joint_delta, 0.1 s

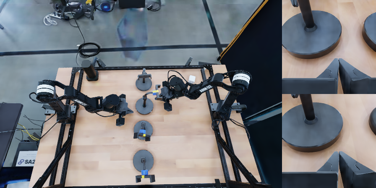R joints -25 102 30 35 -21 -16, 122 -87 27, 1 82 -57, 100 -1 0, 0. L joints 9 100 26 39 8 6, 35 76 27, -1 -82 -58, -100 2 -1, 0. Camera -261 18 923, 42 0 -91, -2 -100 0

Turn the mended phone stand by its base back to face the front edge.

R500500500500499500500
